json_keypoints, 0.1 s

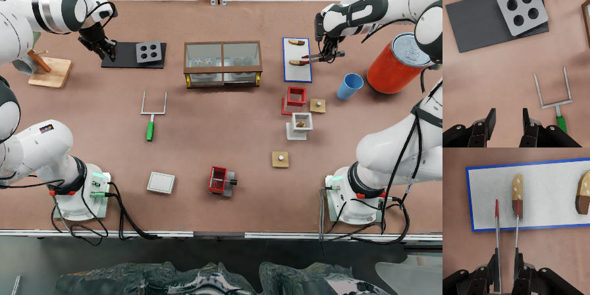R 566 -469 89, -2 3 -100, 100 -8 -2, 32. L 427 415 241, 0 0 -100, -25 -97 0, 41. Camera -234 -27 1034, 36 1 -93, 1 -100 -1
{"right": {"points": [568.7, -473.4, 208.9, 540.4, -467.4, 89.5, 592.4, -471.4, 88.4]}, "left": {"points": [426.7, 415.0, 361.5, 419.2, 386.1, 241.3, 434.3, 444.8, 241.6]}}

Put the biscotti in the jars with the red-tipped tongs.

{"right": {"points": [578.0, -475.4, 207.7, 552.0, -467.6, 88.0, 603.5, -471.2, 87.8]}, "left": {"points": [426.5, 415.1, 361.5, 419.0, 386.6, 241.3, 434.0, 444.6, 241.6]}}
